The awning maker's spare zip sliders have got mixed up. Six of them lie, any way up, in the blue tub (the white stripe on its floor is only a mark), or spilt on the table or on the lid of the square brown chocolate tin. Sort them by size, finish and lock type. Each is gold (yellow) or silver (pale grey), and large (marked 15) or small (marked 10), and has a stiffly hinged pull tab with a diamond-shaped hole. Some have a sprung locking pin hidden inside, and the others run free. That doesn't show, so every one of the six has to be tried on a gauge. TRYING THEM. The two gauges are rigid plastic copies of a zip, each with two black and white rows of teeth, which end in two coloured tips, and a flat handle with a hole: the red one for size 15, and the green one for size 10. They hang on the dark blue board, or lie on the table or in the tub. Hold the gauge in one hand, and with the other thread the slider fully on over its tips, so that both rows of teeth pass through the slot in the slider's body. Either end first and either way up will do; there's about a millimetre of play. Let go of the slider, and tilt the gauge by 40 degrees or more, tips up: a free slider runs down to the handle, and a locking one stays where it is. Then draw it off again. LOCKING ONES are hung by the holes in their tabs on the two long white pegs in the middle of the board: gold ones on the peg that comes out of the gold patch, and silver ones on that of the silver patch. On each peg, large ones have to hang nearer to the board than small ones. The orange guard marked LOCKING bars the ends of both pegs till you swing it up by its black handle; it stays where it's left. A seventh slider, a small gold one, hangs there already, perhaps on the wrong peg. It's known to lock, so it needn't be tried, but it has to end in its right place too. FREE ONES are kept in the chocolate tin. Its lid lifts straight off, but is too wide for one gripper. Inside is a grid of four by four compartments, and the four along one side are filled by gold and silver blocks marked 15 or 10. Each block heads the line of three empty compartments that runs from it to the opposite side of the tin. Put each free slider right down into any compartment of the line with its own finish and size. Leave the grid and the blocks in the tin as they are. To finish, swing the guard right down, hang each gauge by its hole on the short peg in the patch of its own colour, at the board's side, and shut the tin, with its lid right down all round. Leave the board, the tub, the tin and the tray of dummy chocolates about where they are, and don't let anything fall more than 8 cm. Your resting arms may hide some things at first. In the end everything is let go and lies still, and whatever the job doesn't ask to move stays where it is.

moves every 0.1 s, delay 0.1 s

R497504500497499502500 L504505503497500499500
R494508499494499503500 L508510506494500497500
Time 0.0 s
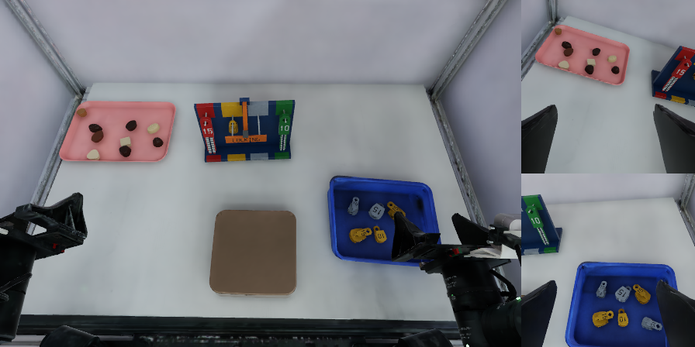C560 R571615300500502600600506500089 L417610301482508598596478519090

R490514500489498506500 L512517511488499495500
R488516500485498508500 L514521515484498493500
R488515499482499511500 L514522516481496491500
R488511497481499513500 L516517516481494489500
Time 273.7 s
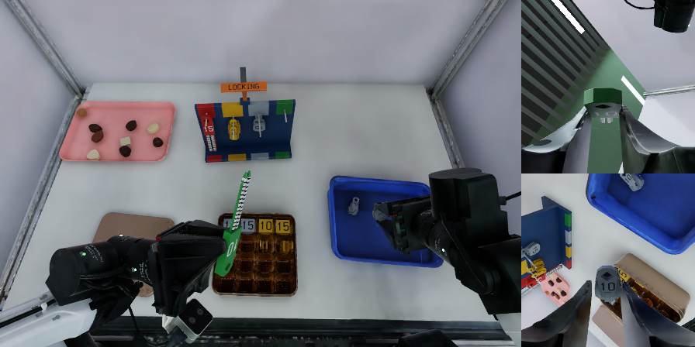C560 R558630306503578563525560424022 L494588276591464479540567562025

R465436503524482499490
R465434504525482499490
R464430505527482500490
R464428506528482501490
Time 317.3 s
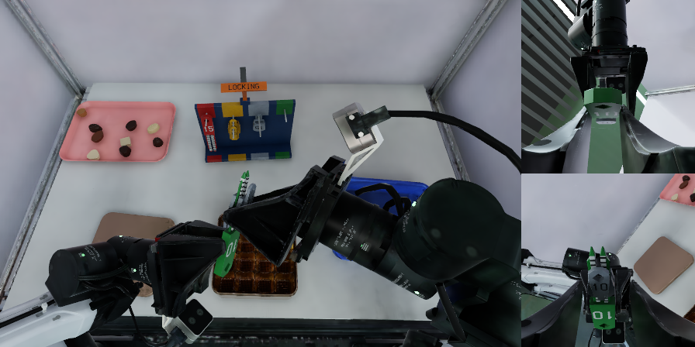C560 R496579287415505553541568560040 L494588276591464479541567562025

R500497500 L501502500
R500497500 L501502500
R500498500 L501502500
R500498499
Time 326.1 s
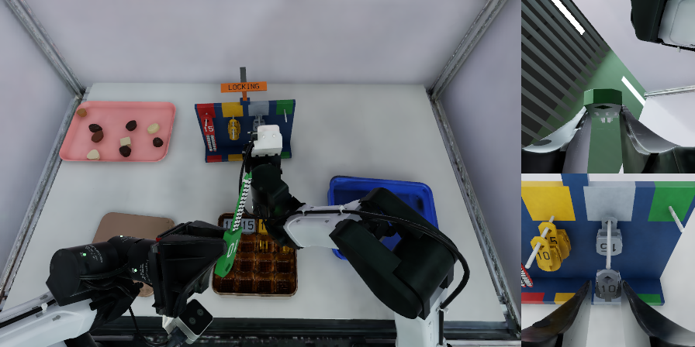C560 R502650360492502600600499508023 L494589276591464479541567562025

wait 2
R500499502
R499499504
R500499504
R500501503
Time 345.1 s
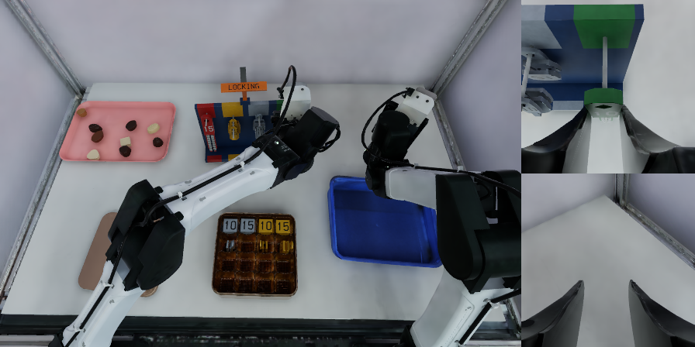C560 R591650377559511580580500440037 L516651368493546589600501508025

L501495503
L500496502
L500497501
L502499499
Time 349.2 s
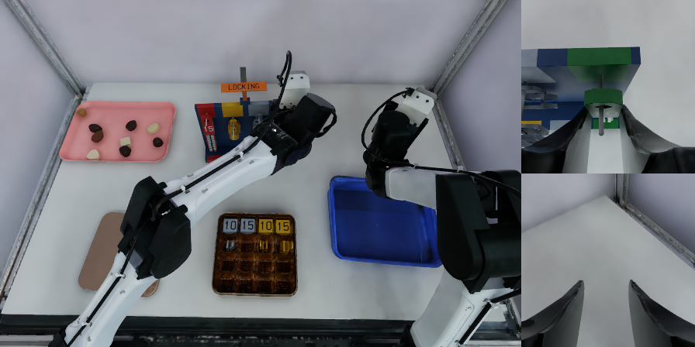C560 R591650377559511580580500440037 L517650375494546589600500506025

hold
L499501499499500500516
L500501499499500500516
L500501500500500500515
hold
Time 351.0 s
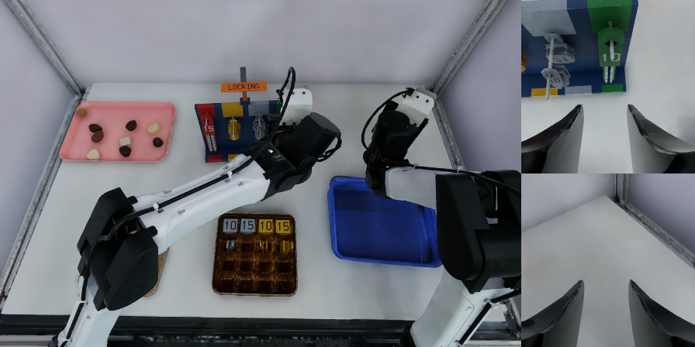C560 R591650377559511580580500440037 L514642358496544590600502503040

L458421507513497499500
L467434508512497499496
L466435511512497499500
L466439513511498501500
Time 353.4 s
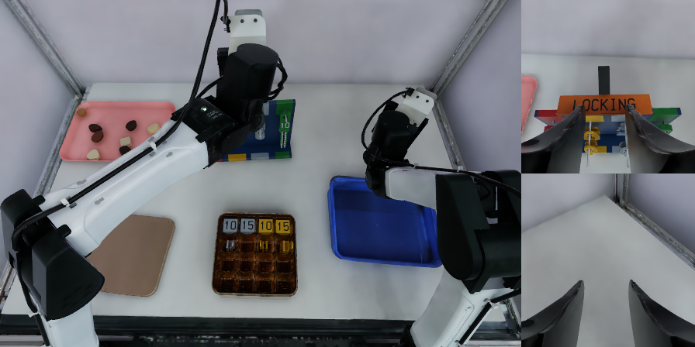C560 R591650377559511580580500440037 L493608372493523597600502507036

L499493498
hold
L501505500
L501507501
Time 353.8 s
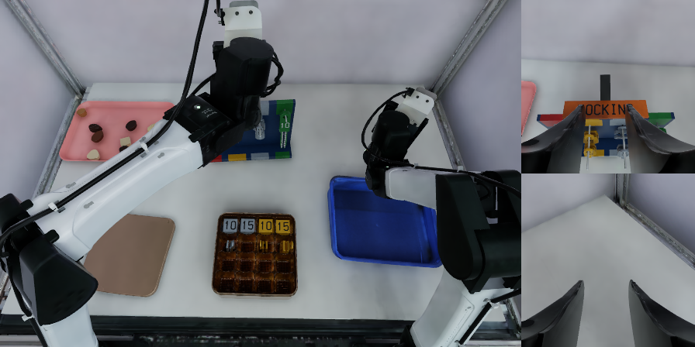C560 R591650377559511580580500440037 L492603371494520598600499506036

L501507501
L501507501
L501507501
L500507501
L500507501
L500506501
L501506501
L501506500
L501506500
L501506500
L501506500
L500508508
L500511516
L499513524
L499509526
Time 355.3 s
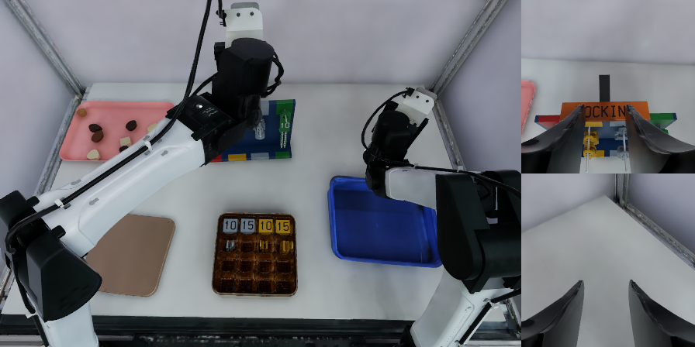C560 R591650377559511580580500440037 L492606374494521597600500507036

L499503520
L500499515
L502498511
L502498510
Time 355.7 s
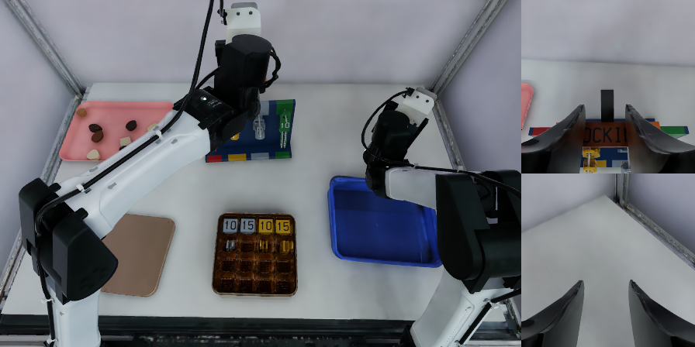C560 R591650377559511580580500440037 L491610380493523597600501507036

L502497508
L501498508
L501496509
L501498510
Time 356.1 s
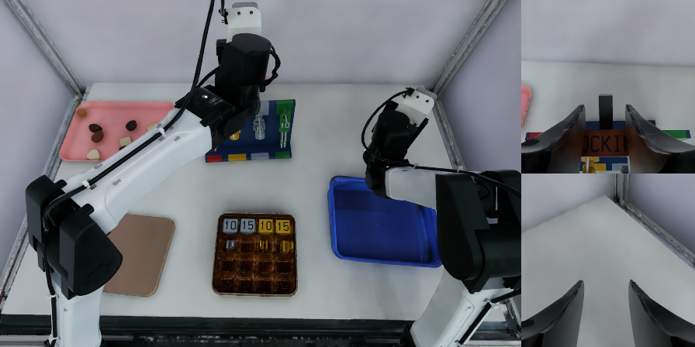C560 R591650377559511580580500440037 L491611382493523597600501507036

L500499511
L500498509
L501498506
L502497504
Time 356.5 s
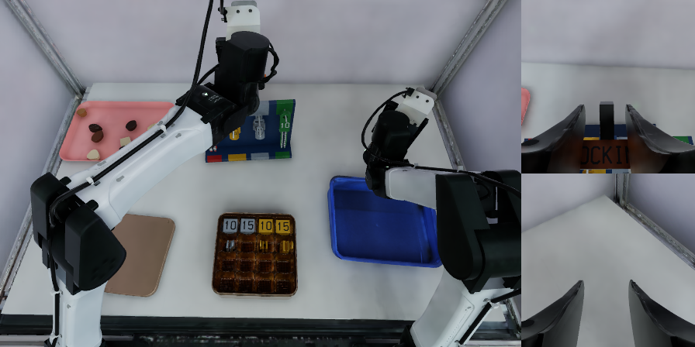C560 R591650377559511580580500440037 L491612384493523597600500507036

L502497503
L502497503
L502497503
L502497503
L501497502
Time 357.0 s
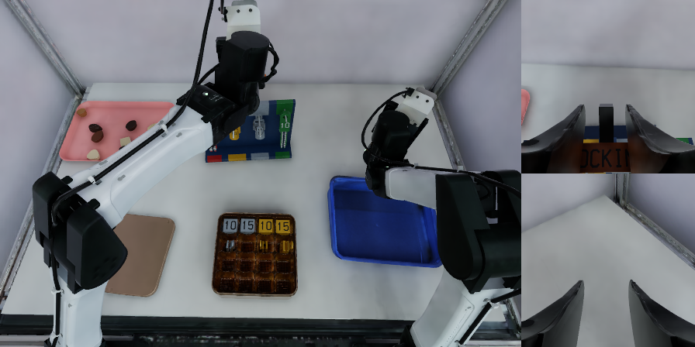C560 R591650377559511580580500440037 L491612384493523597600501507036

L501497501
L500497500
L500497500
L500497500
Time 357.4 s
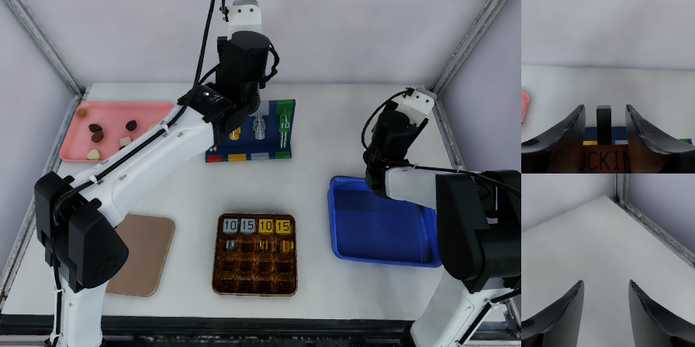C560 R591650377559511580580500440037 L491612385494522597600501506036

L500498500
L500498500
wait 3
L499499500500499500495
L499499500500499500495
L499499500500499500495
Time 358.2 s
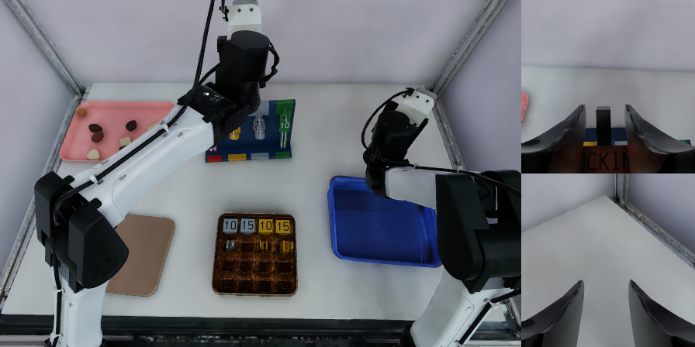C560 R591650377559511580580500440037 L492611385494522597600500506034

L499500500500499500495
L499502500500499500495
L499502500500499500495
L499502500500499500495
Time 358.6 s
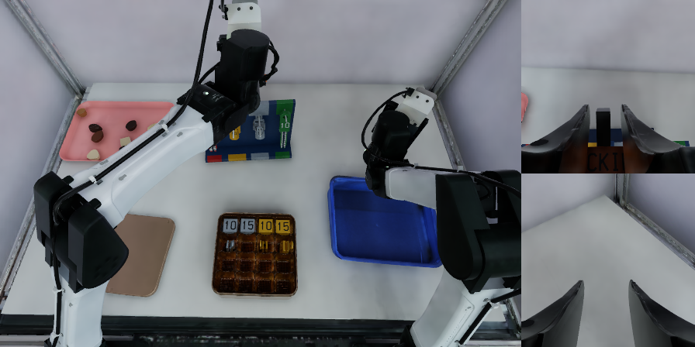C560 R591650377559511580580500440037 L492611385494521598600500506027

L499502499500500501495
L499502500500500501495
L500502499500500500495
L500503499499500500495
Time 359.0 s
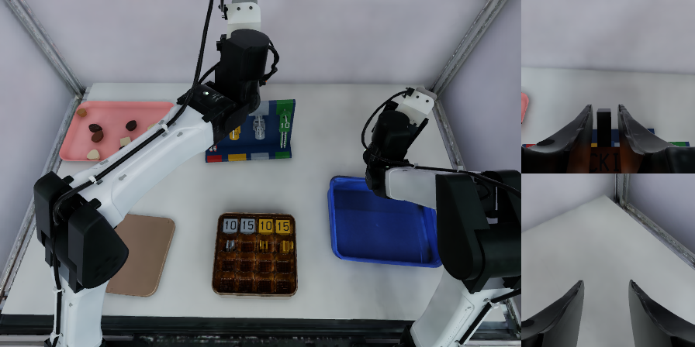C560 R591650377559511580580500440037 L491611385494521598600500507021

L500503499499500501495
L500503499499500501495
L500503499499500501495
L500503499499500501495
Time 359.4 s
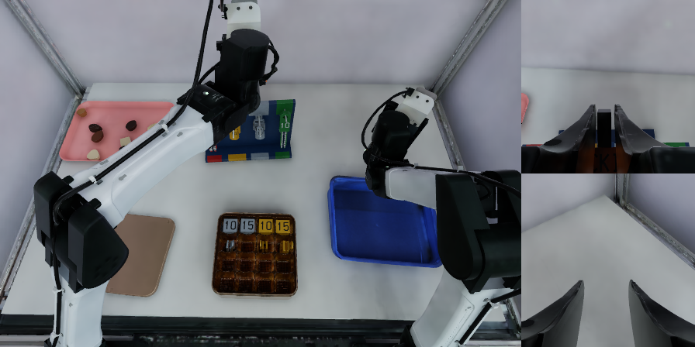C560 R591650377559511580580500440037 L491610385493521598600499507015

L500503499499500501495
L500503499
L500503499
L501503499
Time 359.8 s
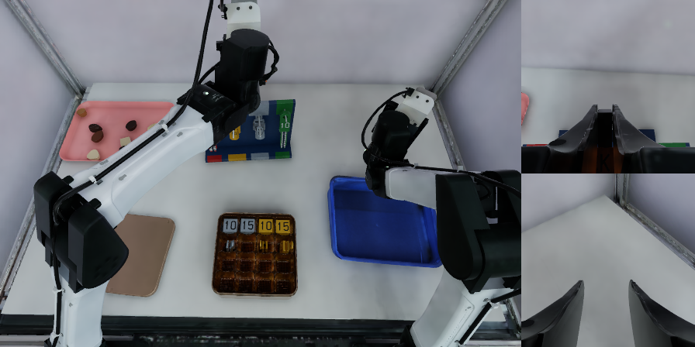C560 R591650377559511580580500440037 L491610385493521598600500507012

L500503499
L501502491499500500495
L501501484499500500508
L502503473
L501505465
L499510459497499501500
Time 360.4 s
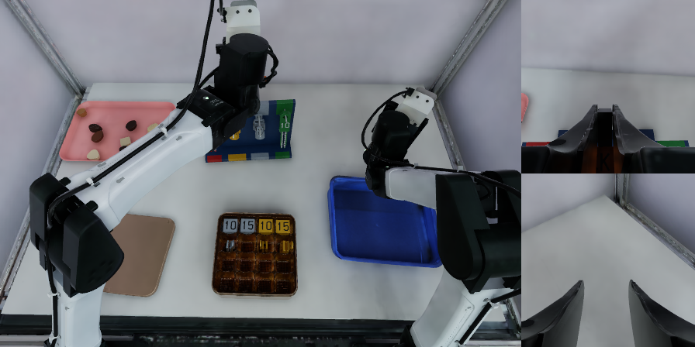C560 R591650377559511580580500440037 L491610383493519598600499507012

L499513459497499501500
L499517463
L499519466
L499522469
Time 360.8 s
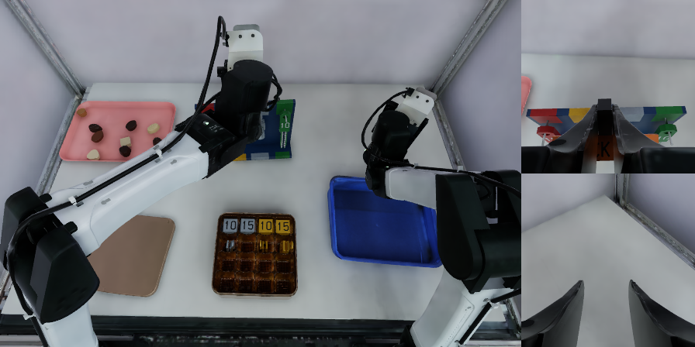C560 R591650377559511580580500440037 L492614371494520598600500507012

L499523471
L499526474
L500526477
L499516484
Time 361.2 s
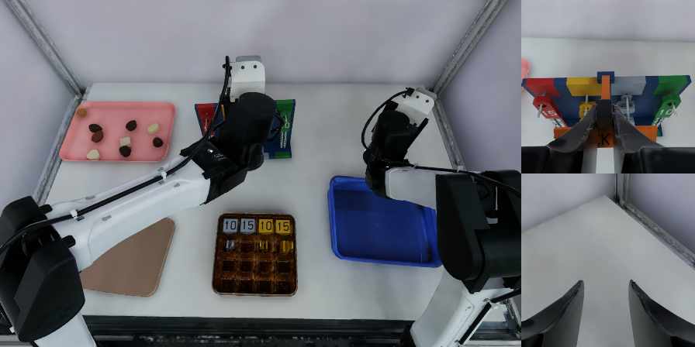C560 R591650377559511580580500440037 L493623363493522597600501507012

L499513488
L498509491
L499512490
L498509491
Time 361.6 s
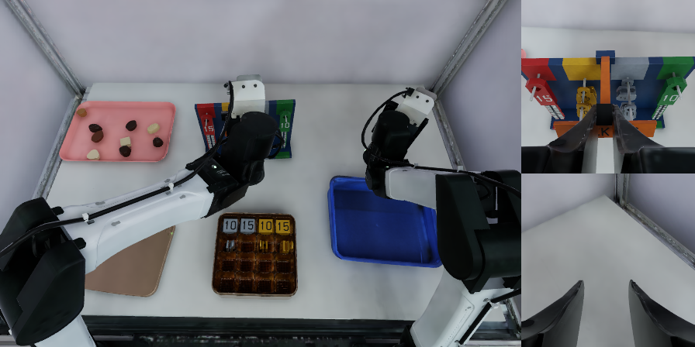C560 R591650377559511580580500440037 L493630360493522597600500507012

L498507493
L498506495
L498508495
L498511495
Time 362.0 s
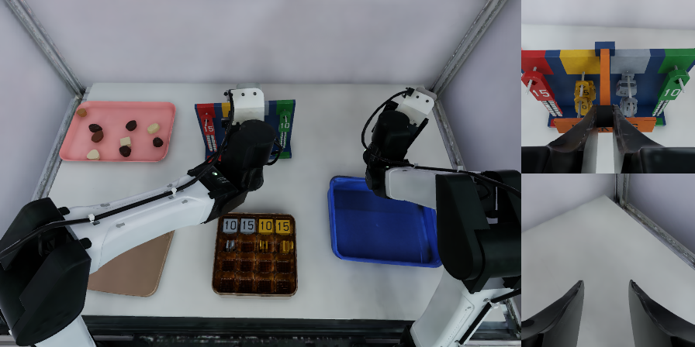C560 R591650377559511580580500440037 L493632359494521598600500507012

L498513495
L498515495
L498516495
L498515495
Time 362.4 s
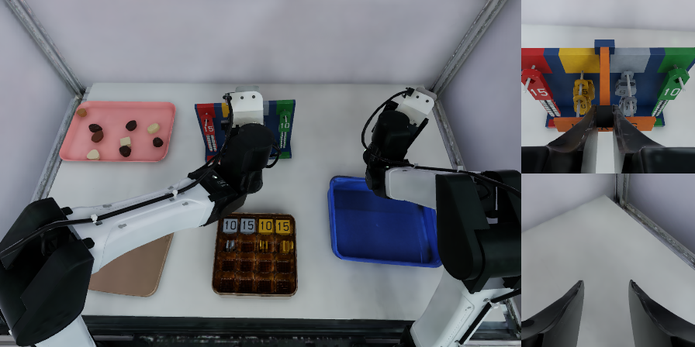C560 R591650377559511580580500440037 L493633359494519598600498506012

L498514496498499502500
L498514496497499502500
L498513496497499502500
L498513495497499502500
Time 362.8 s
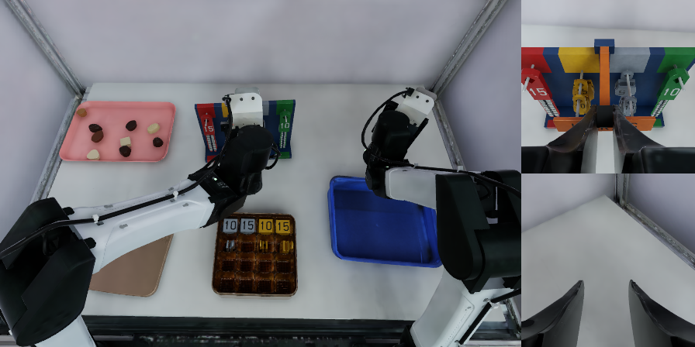C560 R591650377559511580580500440037 L493633359494519598600498506012

L498513495497499502500
L498513496497499502500
L498511497497499502500
L498506498
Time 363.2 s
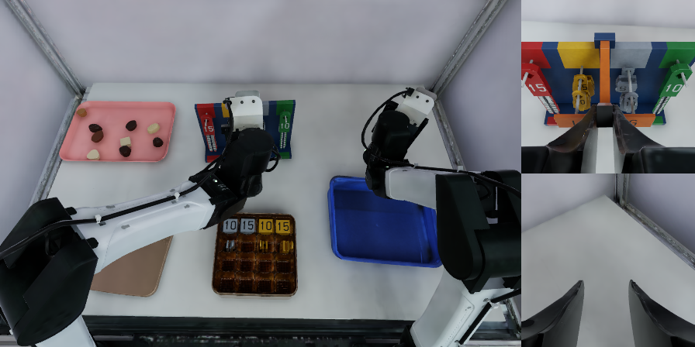C560 R591650377559511580580500440037 L493635358494520598600499506012

L498503499
L498503499
L498503499
L498502499
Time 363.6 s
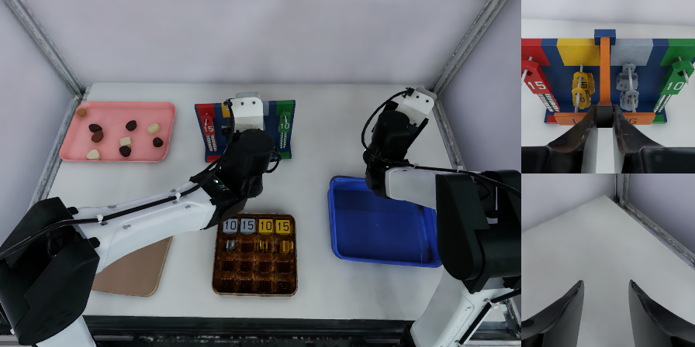C560 R591650377559511580580500440037 L493636358494520598600499507012

L498502499
hold
hold
hold
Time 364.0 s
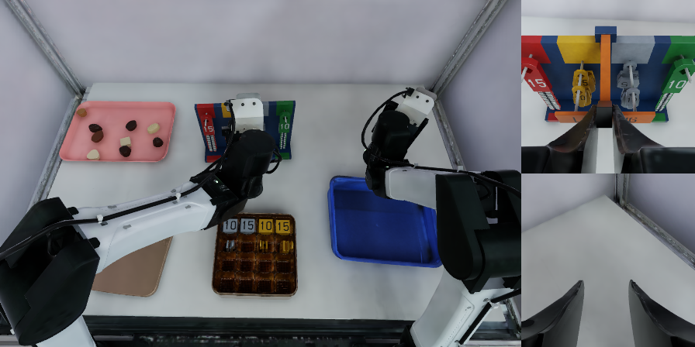C560 R591650377559511580580500440037 L493637358493521597600500507012

hold
L500502500
L500504500
L500507500
L500509500
L500511500
L500512501
L501508501
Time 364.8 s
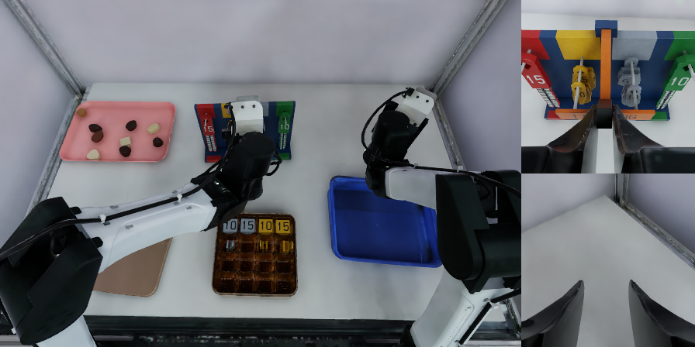C560 R591650377559511580580500440037 L493639358493522597600500507012

L501506501
L501507501
L501507501
L501506501
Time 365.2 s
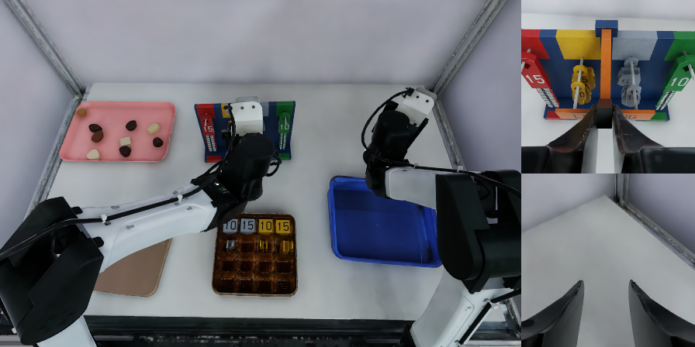C560 R591650377559511580580500440037 L493639358493522597600499507012

L502506501
L502506501
L502506501
L502506500
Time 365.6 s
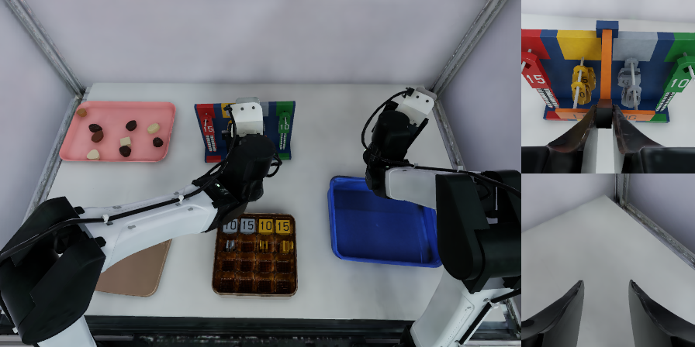C560 R591650377559511580580500440037 L493639358492520598600499508012

L503506500
L503506500
L503506500499502501524
L503506500499502501524
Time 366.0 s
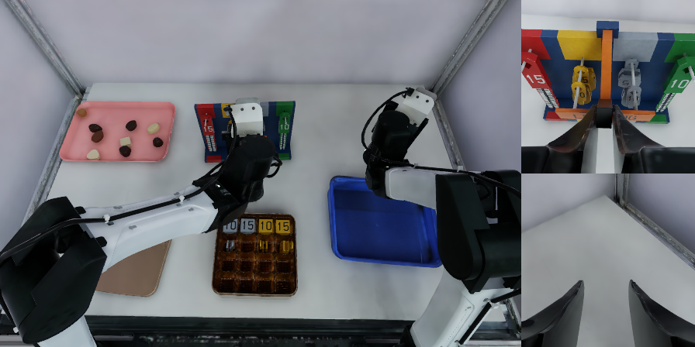C560 R591650377559511580580500440037 L493639358492520598600498508014

L502506500499502502519
L500506500498501502500
L500506500498501503500
L500506500498501502500
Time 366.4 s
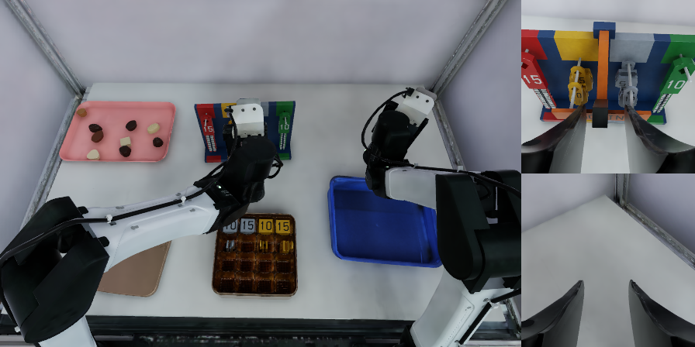C560 R591650377559511580580500440037 L493638358493519598600497508035

L500506500498501503500
R493501495499500501500 L500507494498501502500
R485503490498499502500 L500507488498502502500
R473505483497499504500 L500507478497501502500
R464506475495499505500 L498507470497501503500
R469501473496501505500 L500505468496501504500
R470495471497502506500 L498488475498499497500
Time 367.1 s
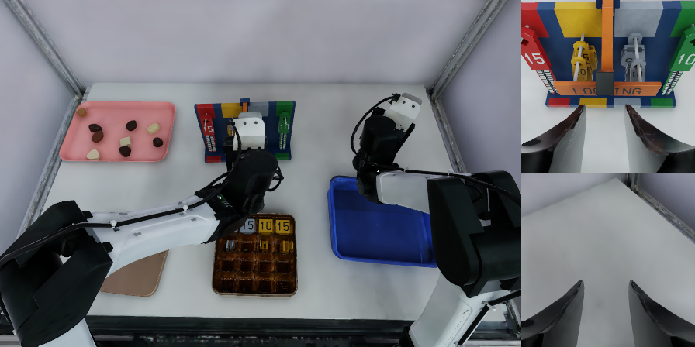C560 R582654374555516582583500444037 L492647351492524597600505507035

R473495470496503507500 L498467483500496488500
R470500466494503507500 L494460484499494484500
R477502471495503505500 L495459488500495484500
R477504469494503505500 L490464489498495485500
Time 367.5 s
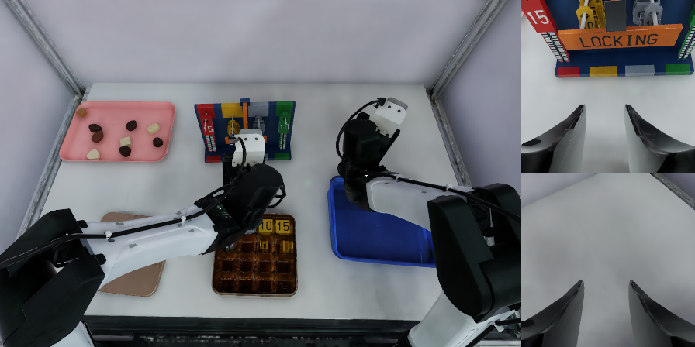C560 R570652368552522583584504446037 L489651344489533594599509509035

R478506468493504505500 L485470491496494485500
R473506465492504506500 L480474490494494484500
R478502470494504505500 L486473493496495484500
R479500470494504505500 L480475495495495484510
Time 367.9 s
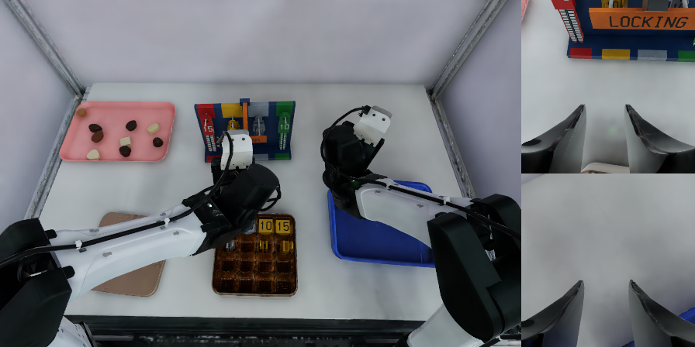C560 R560655361548531582585505448037 L484651339485542590599506513035

R479498471495505505500 L477479497494494484510
R473495470495504506500 L472483495492494484507
R477490476497504505500 L479480497494495485500
R478490476497504506506 L479480497494496485506
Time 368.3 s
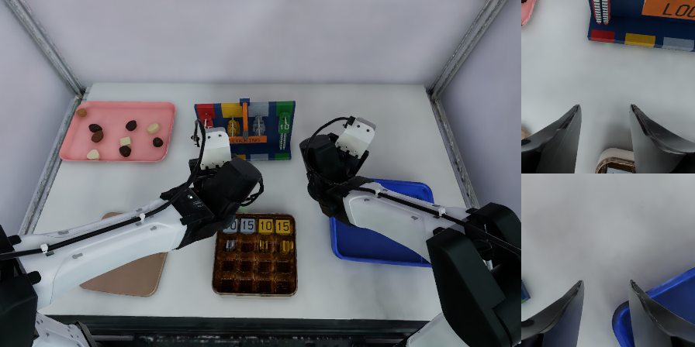C560 R550658353545540580586506449037 L475653336481553583598503520044

R479491474496505505506 L479481497494496484506
R474492471496504506505 L473484497493495484500
R478490475497504504500 L479481499496496485500
R480492475496504504500 L480482500496496485505
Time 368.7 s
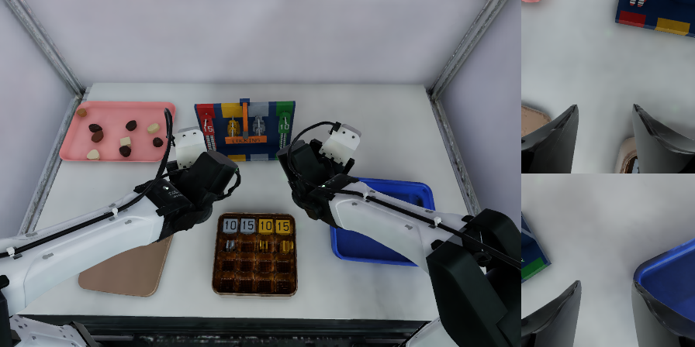C560 R539658347541547578586509450043 L464655334479563574596501526049

R481493474495505504500 L480484499495496485505
R475495472495504505500 L474486499493496485500
R479497475495503503500 L480483501496496486500
R479503474494502503505 L480483502496497486506
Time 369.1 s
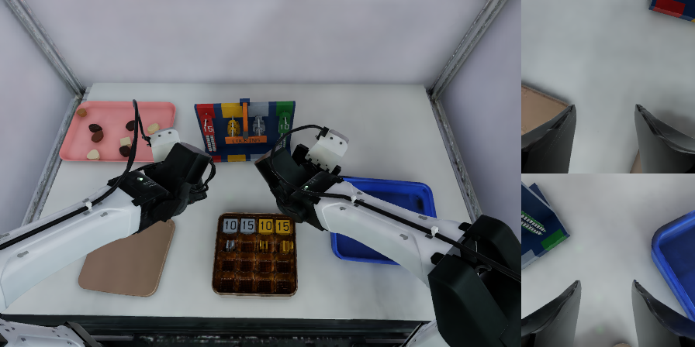C560 R529656340537553577585514449043 L454658331478573564594499533054

R479507473492502502505 L480485501496497487505
R472509470490501504500 L474487502494496487500
R476508474492501503500 L479485503497497488500
R477507473491501503500 L480485503497499489505
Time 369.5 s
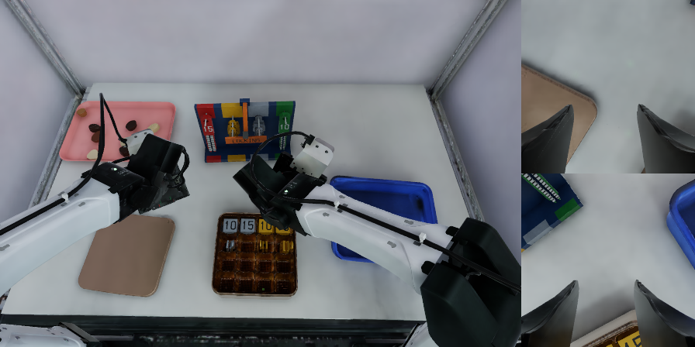C560 R520656334533558574585517449047 L444661329479582553591497541059

R478508473491501503500 L480486504497500488505
R471507471490501504500 L473488504496499488500
R477507475492500502500 L478485506498499490500
R477507473491500502505 L480487507498500490506
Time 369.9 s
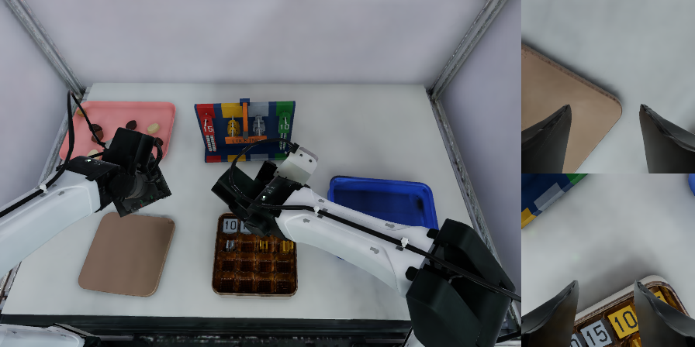C560 R509657327527565571584520450047 L434664327481589542588497547063

R478508473491501503505 L480489508497500490506
R472507471490500504500 L474492510496499490505
R478506475492500502500 L478489513498499492500
R478507474491500502500 L480487516499500492500
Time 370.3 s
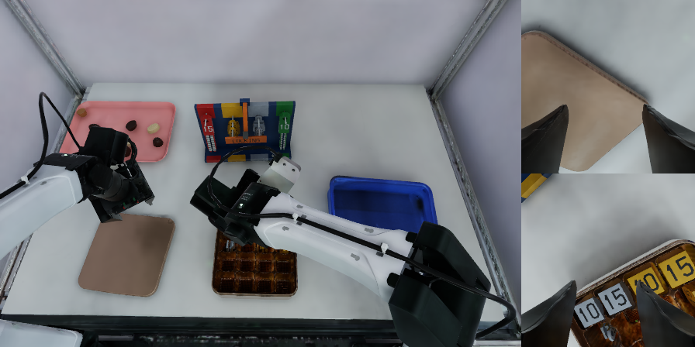C560 R499658321521571567584523450051 L424668323485595528585498553069

R478507473491500502500 L480486518500500491500
R472507471490500504500 L473489519498499491500
R478507475492500502500 L476488519500499492500
R478507474491500503506 L478489518500499493500
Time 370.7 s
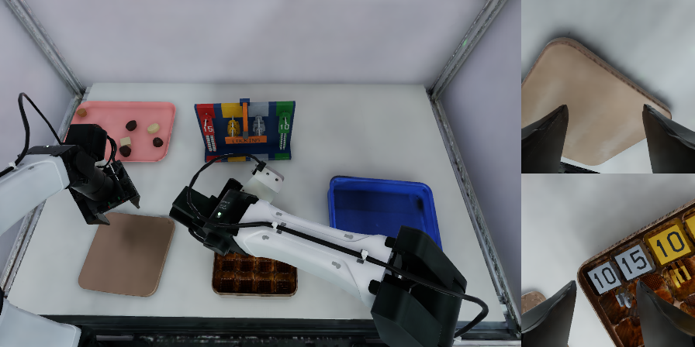C560 R489659314514577563583525450051 L416671322489598516582500557069

R478508474491500503506 L479490517500500493500
R472508472490499504505 L474493518498498492500
R477507475491499502500 L477492518500498493500
R476508474491499503500 L481494517499498493500
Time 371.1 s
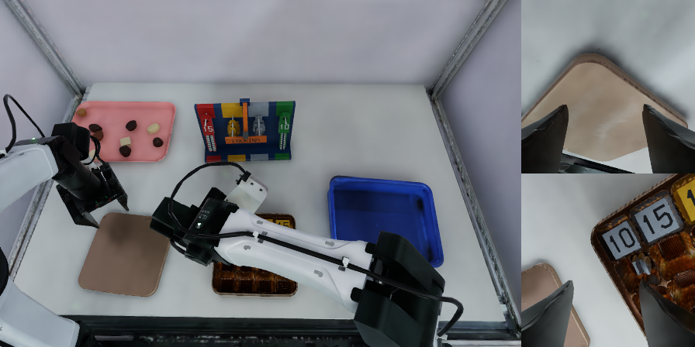C560 R479660308507582557582528450057 L409675321494600504580502560069

R477509474490499503500 L485495517499499494500
R472510472490499504500 L484498519498498493500
R478509475491499503500 L485497519500498494500
R477510474491499504500 L490491517503498496500
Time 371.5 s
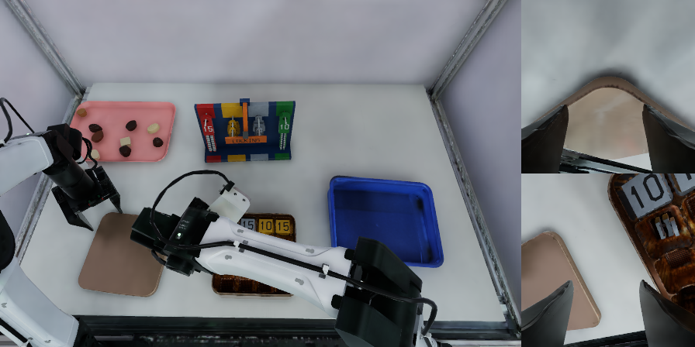C560 R469662301499586551581531450057 L404680321499600493578505563069

R476511473490499504500 L495485517506500498500
R469510473489499507500 L496485518508501500500
R474509477491499505500 L496485519508501500500
R474512475490498506500 L496485519508501500500
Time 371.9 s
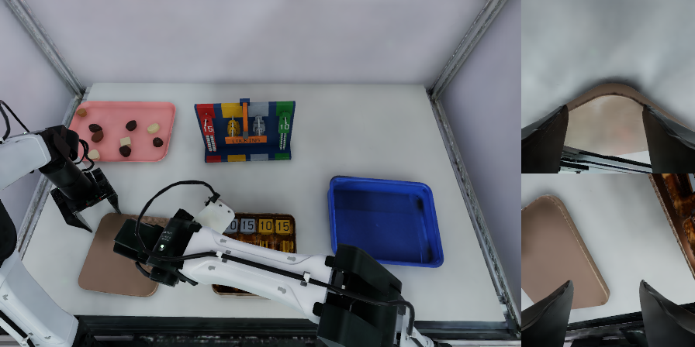C560 R460664294492590543580532449057 L403680320502600490577505564069

R472512477490498507500 L496485519508501500500
R468511478490498509500 L496486518508501500500
R470510479491498508500 L497489513506500500500
R475511481492498508500 L498493507504500499500
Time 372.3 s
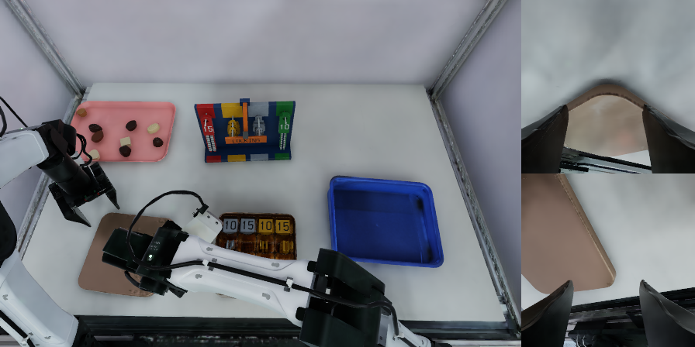C560 R452668288485592535579533448057 L402678323501600494577503563069

R479510485493498508500 L499495504503500499500
R483510488493499507500 L500495503
R487512490494499505500 L500496503
R492516490494499503500 L500496503
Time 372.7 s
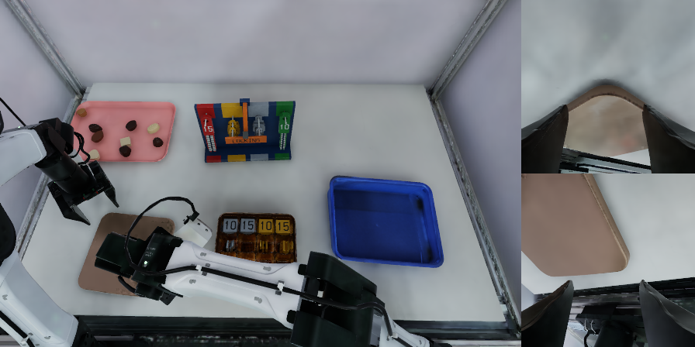C560 R445668284475592529576537447057 L402678324502600495577501563069

R495518491495499501500 L500496502
R497518491495499501500 L500496502
R497518491495499501500 L500498501
R498518491495499500500
